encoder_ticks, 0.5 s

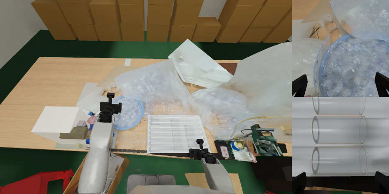R joints 23 -10 -3 82 -6 -34 6, 330 -325 69, 42 0 -91, 0 -100 0, 89. L joints -6 8 1 -98 0 41 0, 590 296 341, 77 10 -63, 0 -99 -15, 89. Torso joints -30. Base. Camera 159 59 1064, 56 0 -83, 0 -100 0
2313,1940,2009,2977,1981,1661,2111,89,1974,2142,2057,932,2047,2514,2043,89,-30,0,0,2048

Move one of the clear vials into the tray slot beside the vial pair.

2297,1940,2013,2947,1981,1675,2111,89,1974,2142,2057,932,2047,2514,2043,89,-30,0,0,2048
